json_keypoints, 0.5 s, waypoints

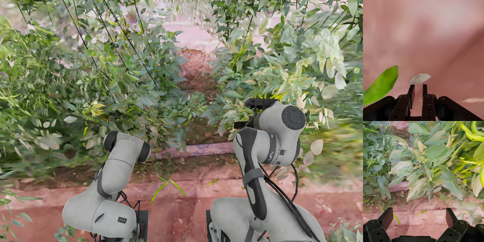R 344 -318 727, 45 2 -89, -3 -100 -4, 88. L 195 511 15, -28 45 -85, -84 -55 -2, 17. Camera -126 -11 1509, 54 -2 -84, -1 -100 2
{"right": {"points": [289.5, -320.8, 834.5, 345.2, -264.1, 729.5, 342.1, -372.3, 725.3]}, "left": {"points": [228.0, 457.3, 117.1, 179.3, 500.9, 14.8, 210.1, 521.2, 15.4]}}

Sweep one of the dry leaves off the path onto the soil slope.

{"right": {"points": [289.5, -320.8, 834.5, 345.2, -264.0, 729.6, 342.1, -372.3, 725.3]}, "left": {"points": [245.7, 426.8, 117.7, 196.1, 468.0, 14.9, 226.5, 488.3, 14.9]}}
